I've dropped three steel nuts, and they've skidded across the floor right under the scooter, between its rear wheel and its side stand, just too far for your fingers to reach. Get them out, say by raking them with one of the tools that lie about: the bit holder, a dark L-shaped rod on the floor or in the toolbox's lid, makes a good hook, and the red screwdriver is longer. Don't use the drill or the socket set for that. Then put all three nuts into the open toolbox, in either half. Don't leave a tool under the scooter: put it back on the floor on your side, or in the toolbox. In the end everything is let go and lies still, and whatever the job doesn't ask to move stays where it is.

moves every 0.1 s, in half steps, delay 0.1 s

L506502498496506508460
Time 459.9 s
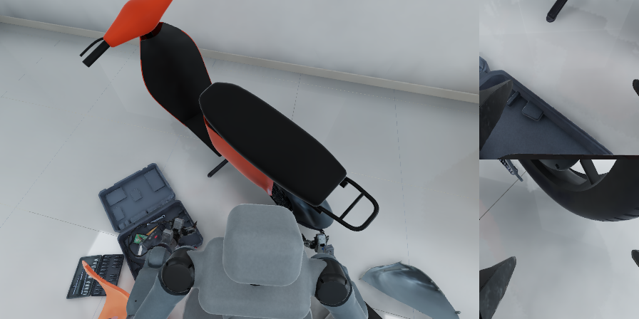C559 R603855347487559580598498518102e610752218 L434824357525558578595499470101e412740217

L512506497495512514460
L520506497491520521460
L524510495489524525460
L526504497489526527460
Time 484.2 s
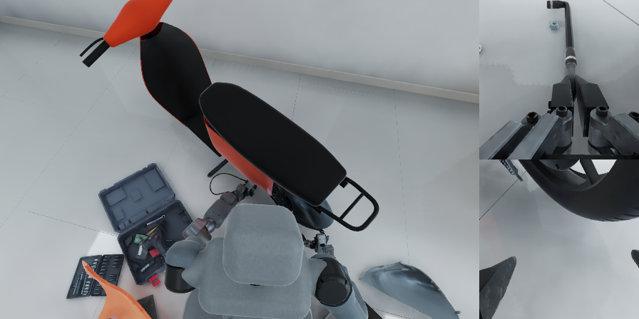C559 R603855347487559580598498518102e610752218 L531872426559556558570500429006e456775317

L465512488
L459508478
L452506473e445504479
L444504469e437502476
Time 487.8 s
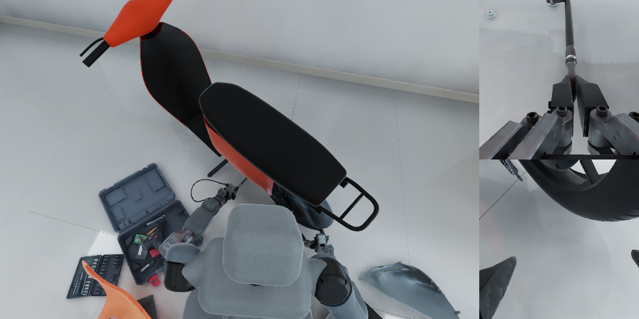C559 R603855347487559580598498518102e610752218 L501869422549557565580499440006e434776302

L515506523500496502495
L515506523500494502495
L523504523
L515502519500498500495
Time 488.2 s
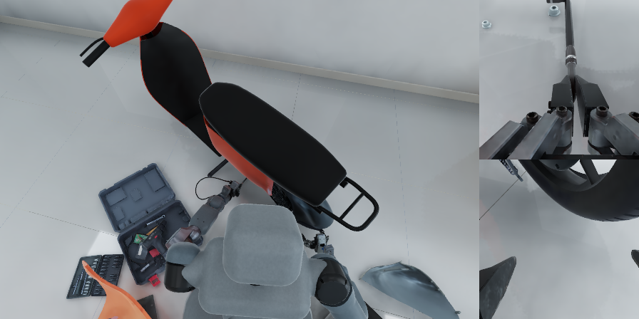C559 R603855347487559580598498518102e610752218 L505870427547558567582500442006e439777307

L505504512
L505504510500498502495
L507502512
L509502512500498500495
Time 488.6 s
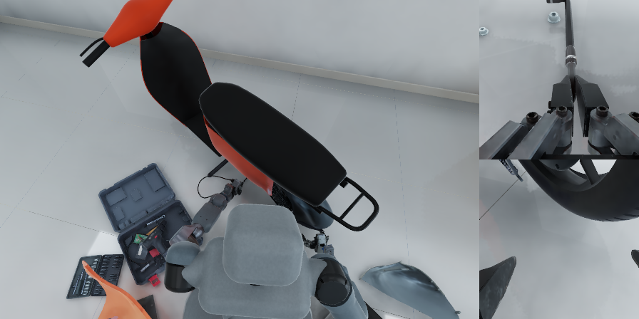C559 R603855347487559580598498518102e610752218 L508870430546557567582500443006e443776310

L509502512
L509504510
L504502508500498500495
L498502504e495494510
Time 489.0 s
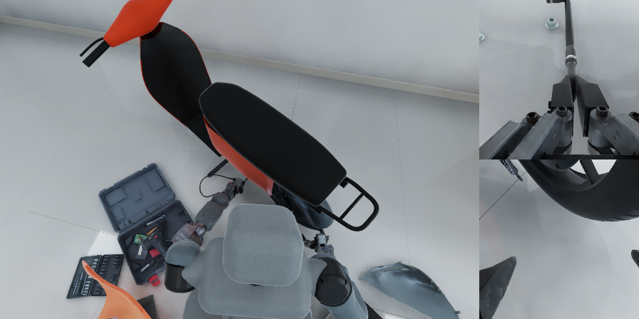C559 R603855347487559580598498518102e610752218 L510870432546557568583500444006e446776311

Le490494509
L494502500
L492502500
L494504500
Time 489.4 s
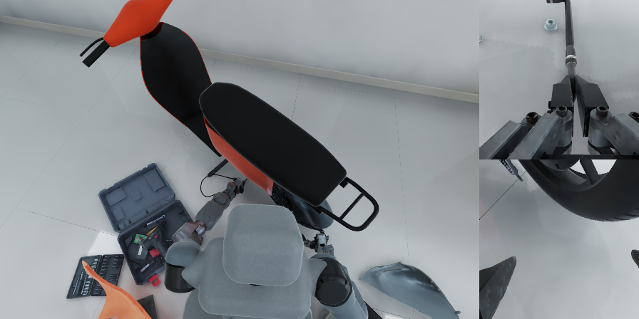C559 R603855347487559580598498518102e610752218 L511870432546557568583499444006e445775313

L494504500
hold
hold
hold
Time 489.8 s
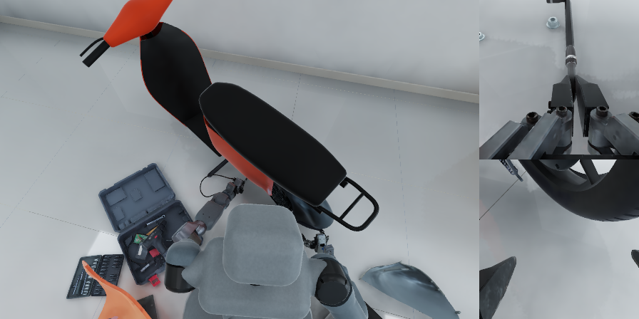C559 R603855347487559580598498518102e610752218 L510870432545557568583500445006e445775313

hold
L502506504494500504495
L502514508488500509495
L498510504492500506495
L492508496496500502495
L481514485
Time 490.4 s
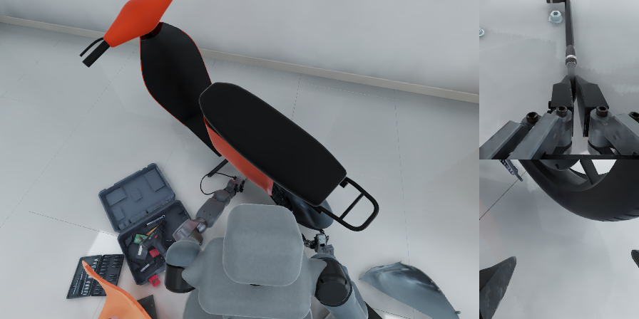C559 R603855347487559580598498518102e610752218 L510872434543562565583500445006e446774315

L475512481
L471508476498504500495
L464506470e455496485
L452504467498506500495
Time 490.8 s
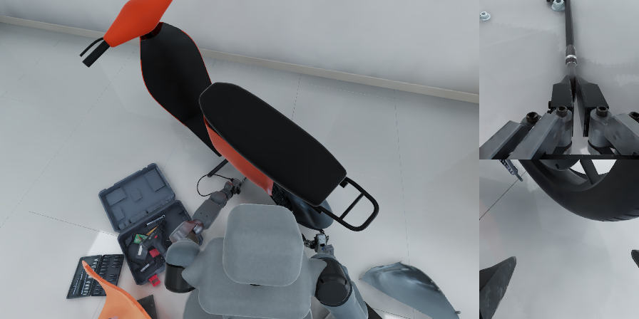C559 R603855347487559580598498518102e610752218 L504873430543563564583500444006e441775313

L454506461500510502495
L452506461500508500495
L452506461500508500495
L450504463498508500495
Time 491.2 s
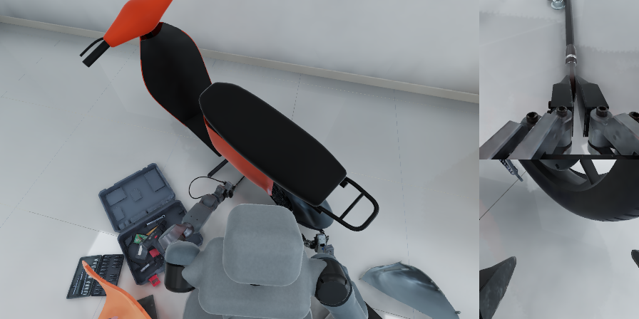C559 R603855347487559580598498518102e610752218 L493874424546563562580500440006e431773309

L448504465498508500495
L450504465500508500495
L448504465500506500495
L446504465498506500495
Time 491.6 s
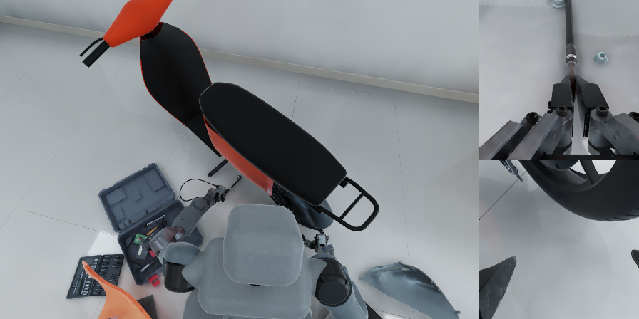C559 R603855347487559580598498518102e610752218 L483874417550564559576500436006e422771305

L446504467498506500495
L444504469500506500495
L446504469500508500495
L450504473500506500495
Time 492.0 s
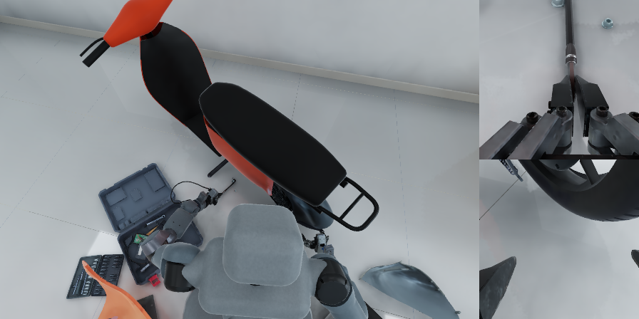C559 R603855347487559580598498518102e610752218 L472875411553564556573500432006e416768301

L451506479498504500495e487496485
L465506482
L471504488500502500495
L490486495
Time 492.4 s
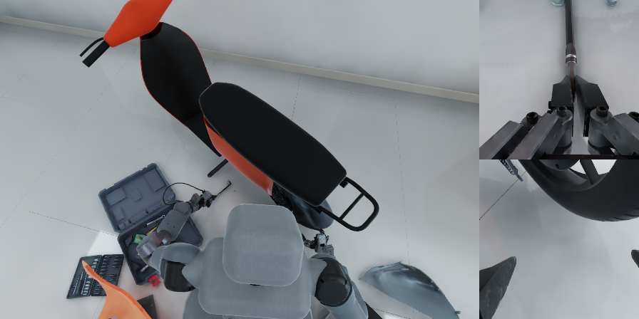C559 R603855347487559580598498518102e610752218 L464875408555564554571500429006e413767299

L500470502
L524466529500494500495
L541474546502490498495
L553484555502490496495
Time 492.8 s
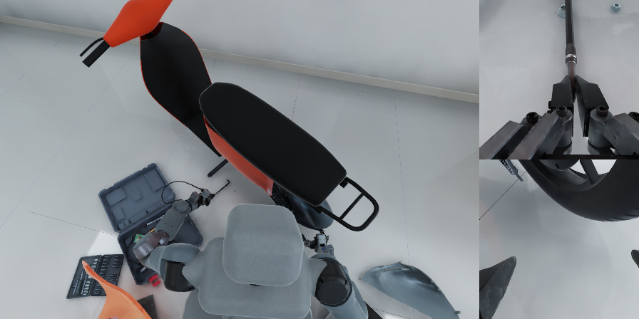C559 R603855347487559580598498518102e610752218 L464871410552565555572500431006e411766299

L551492559502488498495
L546498562502486500495
L543502558500486500495
L543502560500488498495
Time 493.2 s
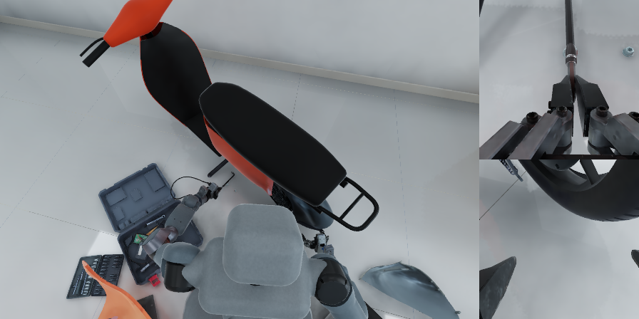C559 R603855347487559580598498518102e610752218 L474870422548564560578500437006e419769304

L539500558500488498495
L522502537500492500495
L520502529500492500495
L518504529500492500495
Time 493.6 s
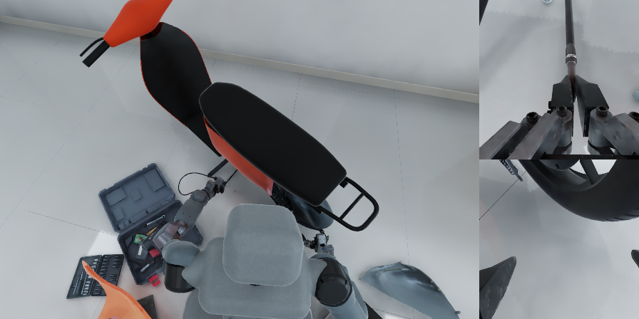C559 R603855347487559580598498518102e610752218 L480869430545563563582500442006e427771310

L526500529500494500495
L521498525500494500495
L511502513
L511502511
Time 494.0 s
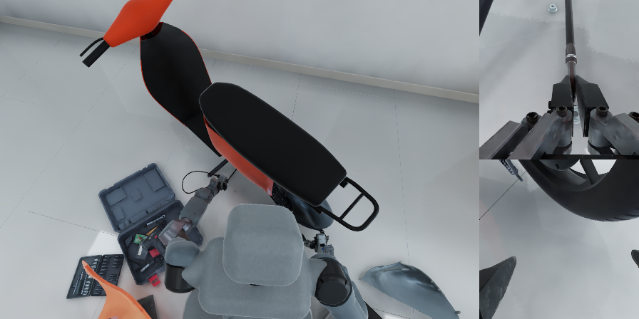C559 R603855347487559580598498518102e610752218 L484870436542563566584500446006e433771314

L509502512500498500495
L513500513
L513502511500496500495
L511502513
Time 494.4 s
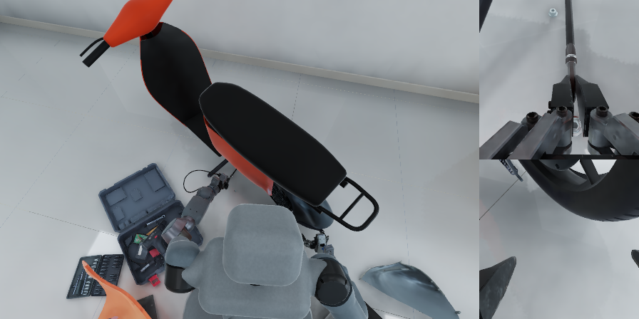C559 R603855347487559580598498518102e610752218 L485870438541563566585500447006e435771316

L513502509
L506500506
L504500502
L504502500
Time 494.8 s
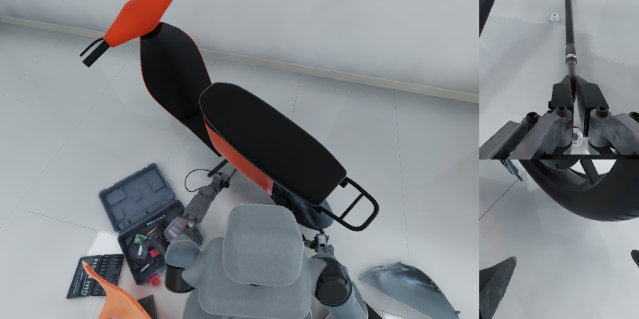C559 R603855347487559580598498518102e610752218 L486870440540563567586500449006e437771317

L506500500
L506500500
L506500498
L506500498
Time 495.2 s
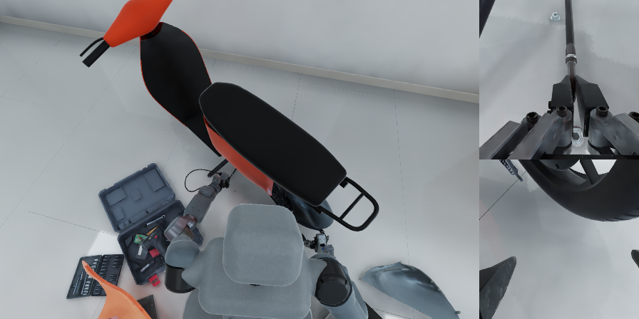C559 R603855347487559580598498518102e610752218 L486870440539563567586500449006e438771317

hold
hold
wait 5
L500508506494500502495
L503516512488502507495
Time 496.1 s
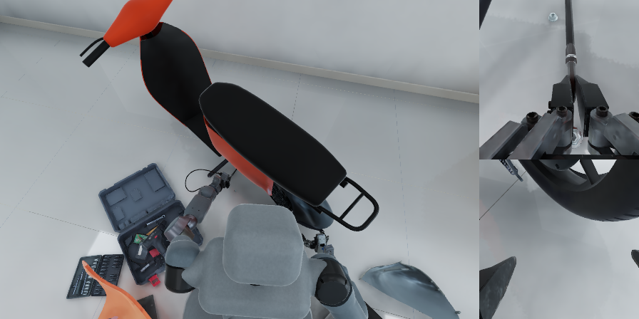C559 R603855347487559580598498518102e610752218 L487871440539564566586500449006e438771318

L495512510492502506495
L482510501496500504495
L471514486
L467512482
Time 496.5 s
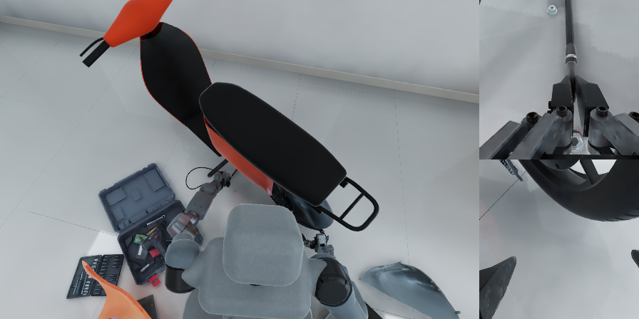C559 R603855347487559580598498518102e610752218 L487873441538568563585500448006e440770321

L462508474498500502495
L460506466
L452506459496500502495
L449504455
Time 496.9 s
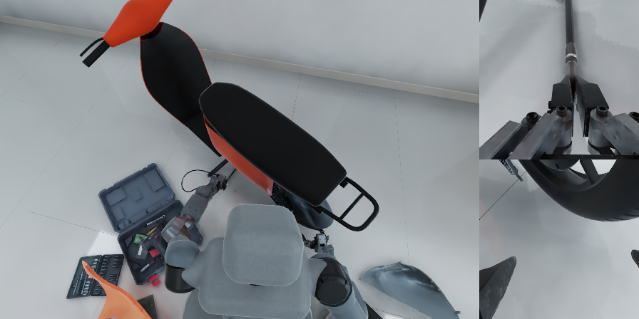C559 R603855347487559580598498518102e610752218 L481874437538569562585500448006e435770317

L449502453496500502495
L449504453
L451502455
L449502455498500502495
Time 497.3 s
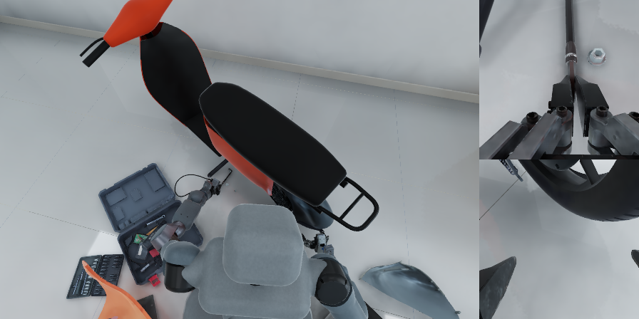C559 R603855347487559580598498518102e610752218 L471875428537571560585500448006e425771309

L451502455
L451502455496500502495
L449502453
L449502455
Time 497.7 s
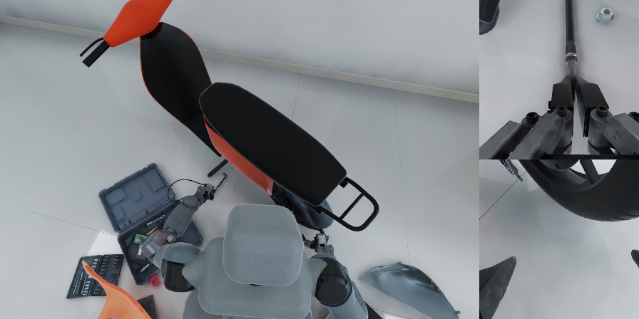C559 R603855347487559580598498518102e610752218 L461875418536572559585500448006e416769300

L449504453496500502495
L451504453
L451502455
L449504453498500502495
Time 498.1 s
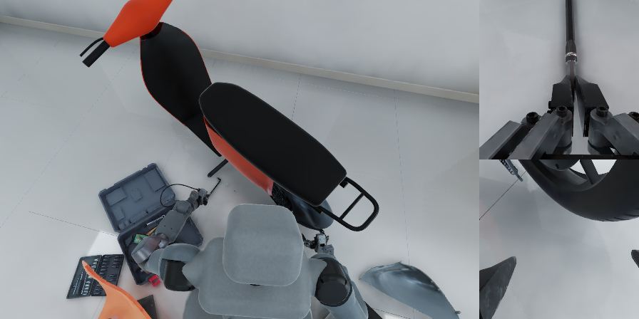C559 R603855347487559580598498518102e610752218 L452875409535574558585500448006e409766294

L454502459
L460502462496500502495
L470502472
L477500479
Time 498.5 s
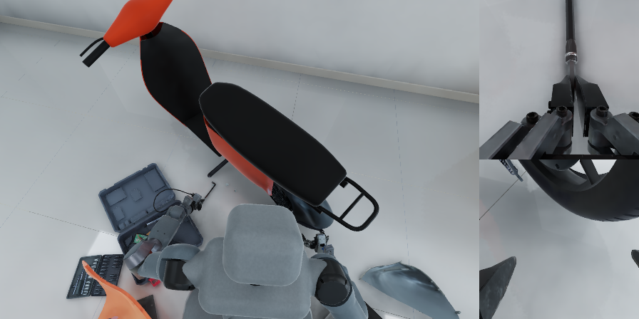C559 R603855347487559580598498518102e610752218 L444876402535575557585500448006e404763289

L490488493498502500495
L498476504498504502495
L504476504498516504495e490490509
L504482498496528504495e489486521
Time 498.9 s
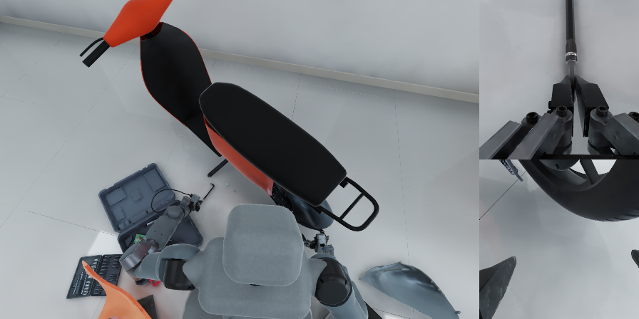C559 R603855347487559580598498518102e610752218 L443874399536576554583500445006e401761288

L496490492494532506495
L490492493494532508495
L493502490492528508495
L494510492492524508495
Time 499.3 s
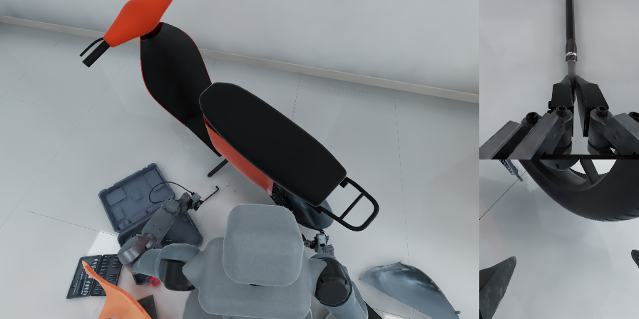C559 R603855347487559580598498518102e610752218 L445872396544580541569500427006e399758293

L492510496494514506495
L492510500496504504495
L496516498
L496520496496500504495
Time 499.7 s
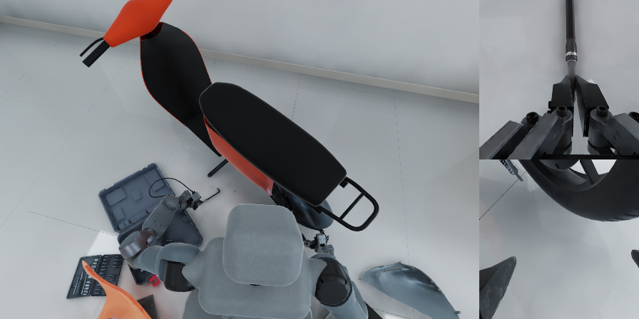C559 R603855347487559580598498518102e610752218 L444873396544582535562500422006e400757297

L496520496
L496516496
L494512496498500502525
L494508498498500502525
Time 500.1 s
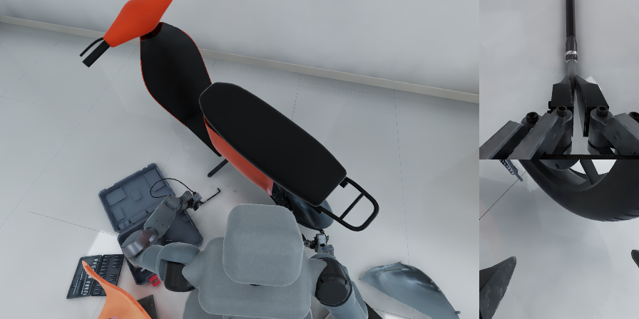C559 R603855347487559580598498518102e610752218 L444876396543583534562500422006e401758299

L496504500498500502521
L498502500500500500506
hold
L498502496
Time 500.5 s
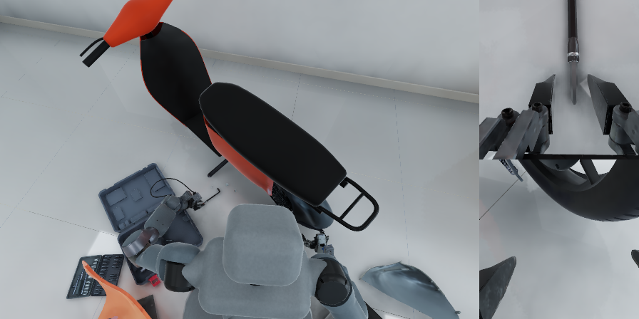C559 R603855347487559580598498518102e610752218 L444877396543584534562500422029e402758299

L498502496
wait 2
L498486498
L498472498
L505458518500492500500
